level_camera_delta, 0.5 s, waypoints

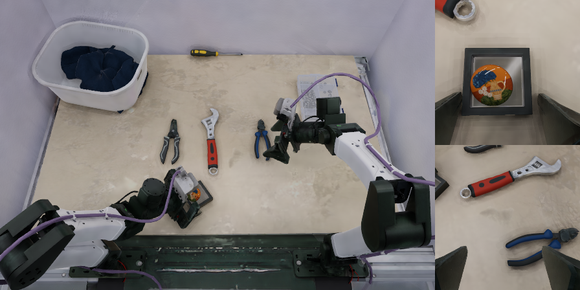R 162 825 482, -84 47 28, 32 1 95, 87. L -72 943 344, 71 52 47, 56 0 -83, 87. Camera 962, 1 87 49, 100 -1 0

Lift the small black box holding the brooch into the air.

R500500500500500500501 L500499501500499500475
